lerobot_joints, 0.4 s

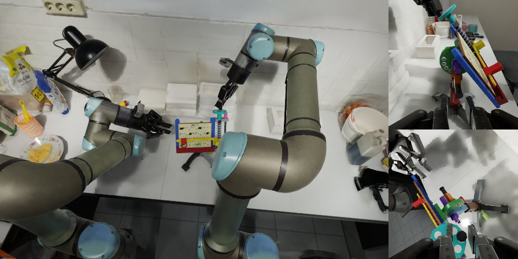R joints 81 -73 68 -58 -70 112, 518 -121 338, -38 40 -83, 71 -45 -54, 24. L joints 80 -86 129 -160 -146 -120, 444 93 241, 9 -86 -50, -100 -10 -1, 27. Camera -96 -38 1053, 56 2 -83, 6 -100 2
{"right_j1.pos": 81.2, "right_j2.pos": -72.6, "right_j3.pos": 68.4, "right_j4.pos": -58.2, "right_j5.pos": -70.4, "right_j6.pos": 111.7, "right_grip.pos": 27, "left_j1.pos": 79.5, "left_j2.pos": -86.1, "left_j3.pos": 129.2, "left_j4.pos": -160.2, "left_j5.pos": -146.2, "left_j6.pos": -119.7, "left_grip.pos": 31}

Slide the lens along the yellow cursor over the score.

{"right_j1.pos": 80.7, "right_j2.pos": -71.7, "right_j3.pos": 65.2, "right_j4.pos": -55.8, "right_j5.pos": -70.6, "right_j6.pos": 111.2, "right_grip.pos": 27, "left_j1.pos": 79.5, "left_j2.pos": -86.1, "left_j3.pos": 129.2, "left_j4.pos": -160.2, "left_j5.pos": -146.2, "left_j6.pos": -119.7, "left_grip.pos": 31}
